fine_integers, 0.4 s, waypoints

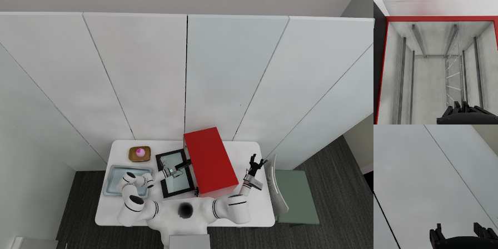R 372 -518 165, 85 -48 21, -32 -80 -51, 62. L 357 -64 178, 43 -90 0, 0 0 100, 3. Camera -148 12 1445, 53 -2 -85, -2 -100 2
37238,-51791,16535,-16947,9855,-24181,6200,35656,-6387,17778,15429,3540,3508,313

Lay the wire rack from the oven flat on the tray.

37239,-51791,16535,-16947,9854,-24181,6200,31836,9118,18056,15429,3548,3508,0
